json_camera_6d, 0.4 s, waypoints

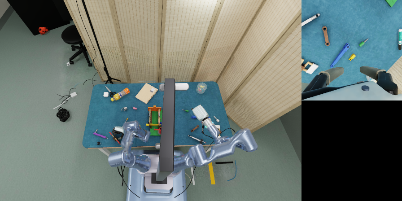R 357 104 1239, 5 18 98, -56 -81 18, 30, tips -6 71 133, -4 123 141, -12 86 85, -30 86 81, -49 91 78. L -304 323 1395, -48 79 38, -71 -61 35, 42, tips -8 63 135, -6 127 143, 5 86 85, 23 87 81, 41 93 78. Camera 1403, -1 -49 -87
{"right": {"position": [0.357, 0.104, 1.239], "rotation": [-0.828, 0.557, -0.058, -0.558, -0.811, 0.179], "gripper": 0.030, "thumb": [-0.006, 0.071, 0.133], "index": [-0.004, 0.123, 0.141], "middle": [-0.012, 0.086, 0.085], "ring": [-0.030, 0.086, 0.081], "little": [-0.049, 0.091, 0.078]}, "left": {"position": [-0.304, 0.323, 1.395], "rotation": [-0.508, 0.098, -0.856, -0.713, -0.606, 0.354], "gripper": 0.042, "thumb": [-0.008, 0.063, 0.135], "index": [-0.006, 0.127, 0.143], "middle": [0.005, 0.086, 0.085], "ring": [0.023, 0.087, 0.081], "little": [0.041, 0.093, 0.078]}}

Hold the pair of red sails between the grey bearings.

{"right": {"position": [0.357, 0.104, 1.239], "rotation": [-0.828, 0.557, -0.058, -0.558, -0.811, 0.177], "gripper": 0.033, "thumb": [-0.006, 0.071, 0.133], "index": [-0.004, 0.123, 0.141], "middle": [-0.012, 0.086, 0.085], "ring": [-0.030, 0.086, 0.081], "little": [-0.049, 0.091, 0.078]}, "left": {"position": [-0.310, 0.334, 1.399], "rotation": [-0.508, 0.097, -0.856, -0.715, -0.602, 0.356], "gripper": 0.038, "thumb": [-0.008, 0.063, 0.135], "index": [-0.006, 0.127, 0.143], "middle": [0.005, 0.086, 0.085], "ring": [0.023, 0.087, 0.081], "little": [0.041, 0.093, 0.078]}}
